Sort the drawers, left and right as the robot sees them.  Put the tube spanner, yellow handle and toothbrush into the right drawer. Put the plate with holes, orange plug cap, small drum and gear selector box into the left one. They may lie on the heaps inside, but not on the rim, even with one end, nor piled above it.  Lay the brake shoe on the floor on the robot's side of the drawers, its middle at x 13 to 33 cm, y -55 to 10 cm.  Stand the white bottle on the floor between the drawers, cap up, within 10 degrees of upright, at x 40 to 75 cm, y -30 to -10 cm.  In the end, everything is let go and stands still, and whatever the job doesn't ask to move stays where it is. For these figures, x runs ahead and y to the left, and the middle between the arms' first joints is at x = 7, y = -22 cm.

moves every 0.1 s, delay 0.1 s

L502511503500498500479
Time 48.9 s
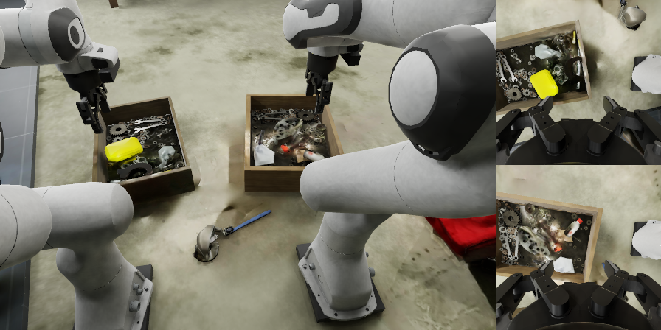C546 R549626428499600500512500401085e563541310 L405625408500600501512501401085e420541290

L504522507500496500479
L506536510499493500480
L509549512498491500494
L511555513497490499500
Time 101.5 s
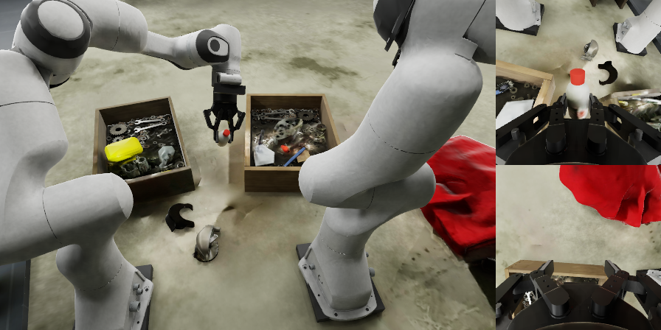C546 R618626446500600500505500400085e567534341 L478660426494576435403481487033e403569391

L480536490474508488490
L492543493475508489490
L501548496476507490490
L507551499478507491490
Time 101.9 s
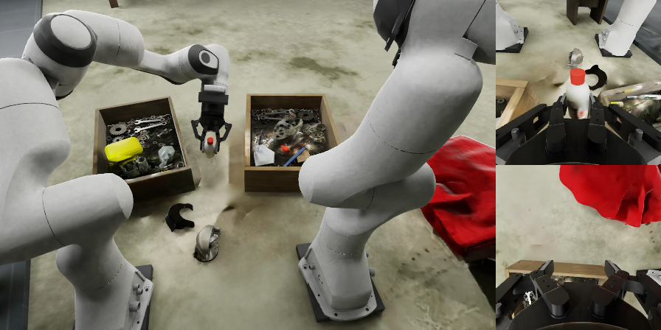C546 R618626446500600500505500400085e567534341 L470670424492560420401488501033e402581397

L509550501481507492490
L508539503486505495490
L506532504489504496490
L504525505491503496490
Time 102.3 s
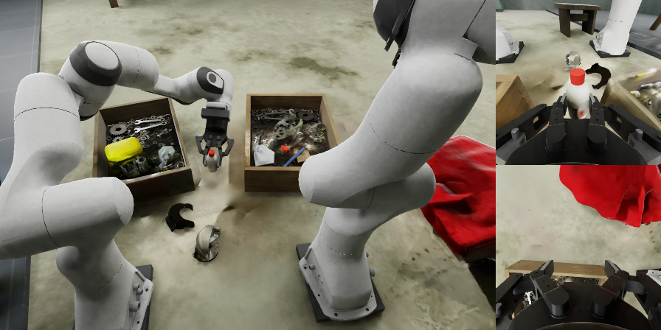C546 R618626446500600500505500400085e567534341 L472683422490546412401495509033e407596404

L501521506492503497490
L500519506494503497490
L501518505495502498490
L502517504497501499490
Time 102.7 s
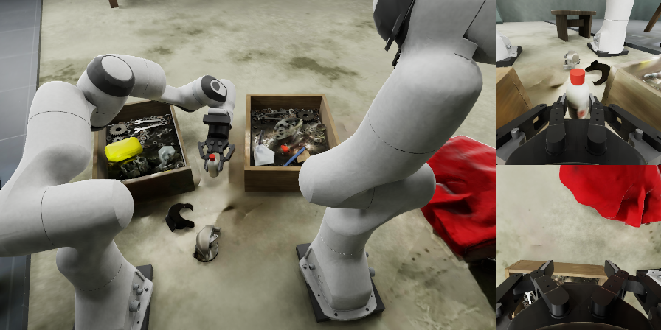C546 R618626446500600500505500400085e567534341 L471687423488541409401499513033e411604406

L502516503
L501515502
L500515502
L500514502
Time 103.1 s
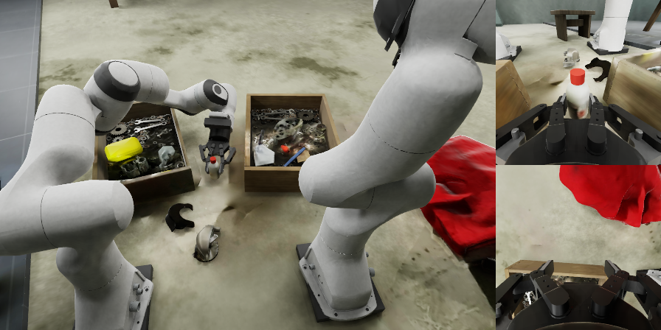C546 R618626446500600500505500400085e567534341 L472691423488540409401500513033e413608406

L500511502
L501509502
L501507501
L501506501
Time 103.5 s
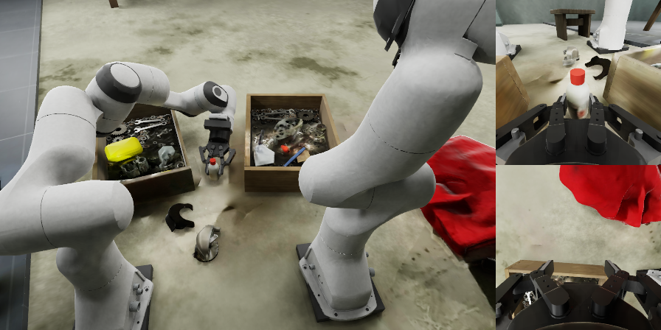C546 R618626446500600500505500400085e567534341 L472692423488540409401500513033e413609406

L501506501
L501506501
L501506501
L501504501
L500502500
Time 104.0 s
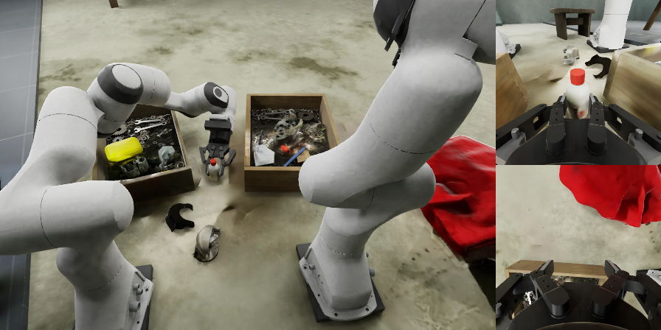C546 R618626446500600500505500400085e567534341 L472693424488540409401500513033e414610406

hold
hold
hold
hold
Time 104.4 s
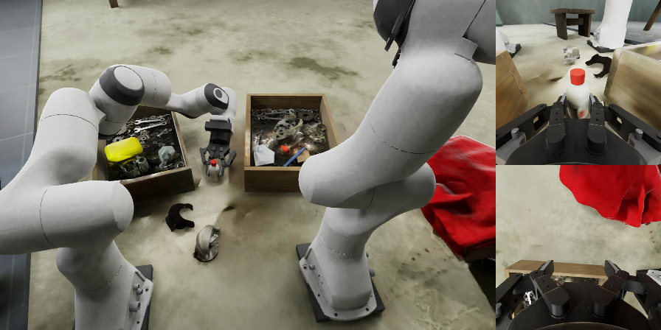C546 R618626446500600500505500400085e567534341 L472694424488539409401500513033e414610406

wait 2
L500499500500500500537
L500499500500500500537
L500499500500500500537
L500499500500500500530
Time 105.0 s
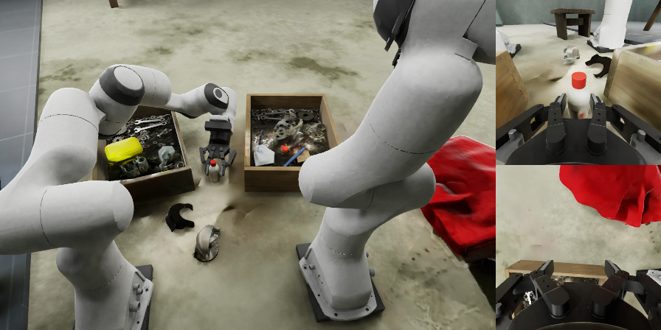C546 R618626446500600500505500400085e567534341 L472694424488539409401500513052e414610406

L500499500500500500518
L500499500500500500506
hold
hold
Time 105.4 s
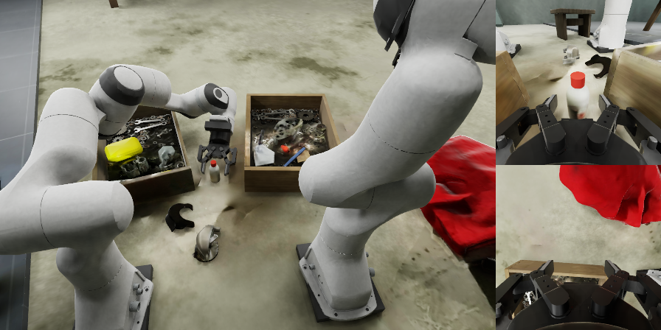C546 R618626446500600500505500400085e567534341 L472694424488539409401500513070e414610406

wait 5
L501488503
L501476505500499501500
L502463508503493504500
L503454509505488507500
L502457507505486508500
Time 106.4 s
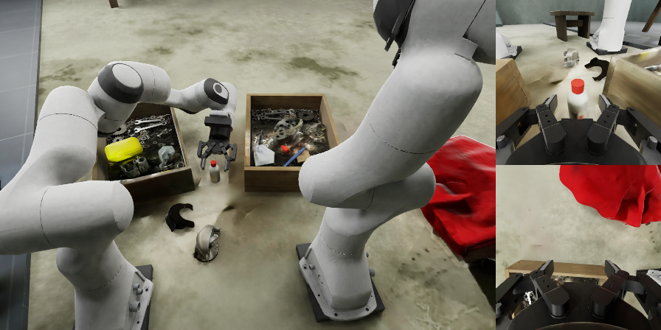C546 R618626446500600500505500400085e567534341 L473686426490541409401498510070e413606406

L497456503506484510500
L495457499506481511500
L496469494505484510500
R489503497500498500500 L490469491505482511500e468449481
